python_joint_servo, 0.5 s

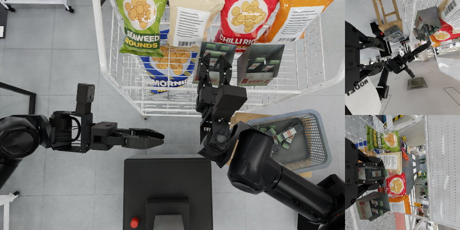R joints -18 -36 52 -121 -53 11 -70, 514 -132 179, 93 -14 -33, -17 -98 -5, 29. L joints -18 49 -35 -99 94 57 -43, 293 23 194, -10 -100 1, -27 4 96, 43. Camera 300 6 697, 11 -3 -99, -2 -100 3
right.servo_j([-0.316, -0.630, 0.899, -2.104, -0.928, 0.191, -1.227])
right.gripper.move(0.029)
left.servo_j([-0.317, 0.863, -0.617, -1.726, 1.642, 0.997, -0.750])
left.gripper.move(0.043)

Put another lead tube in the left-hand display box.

right.servo_j([-0.319, -0.467, 0.870, -1.777, -0.830, 0.083, -1.086])
right.gripper.move(0.018)
